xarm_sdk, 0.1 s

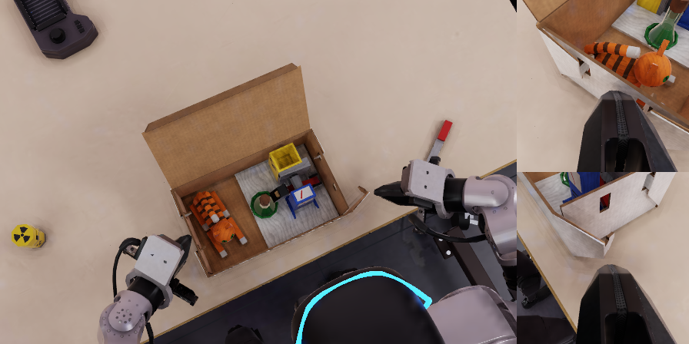R 190 -171 63, 45 67 -58, 82 -57 -2, 0. L 243 132 66, 48 -66 -58, -80 -60 1, 0. Camera 123 67 918, 20 -9 -98, -41 -91 0
right.set_servo_cartesian([190.2, -170.7, 63.4, -178.5, -54.3, 54.2])
right.set_gripper_position(0)
left.set_servo_cartesian([243.0, 132.0, 65.7, 179.0, -54.5, -52.6])
left.set_gripper_position(0)

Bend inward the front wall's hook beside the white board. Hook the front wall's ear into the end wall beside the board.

right.set_servo_cartesian([174.7, -169.1, 64.3, -179.6, -54.9, 54.7])
left.set_servo_cartesian([242.9, 131.9, 65.7, 179.0, -54.5, -52.5])
